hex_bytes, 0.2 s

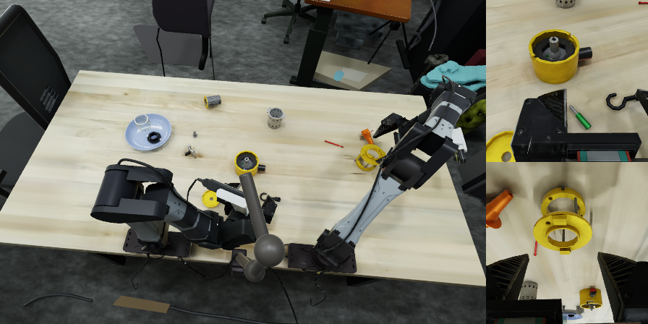R 479 741 486, -33 94 7, -15 2 -99, 92. L 50 781 343, 39 35 85, 91 -1 -41, 93. Camera 846, 2 87 50, 100 -2 0

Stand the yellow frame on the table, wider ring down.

8278178B97D87E6809000800800800800800800002
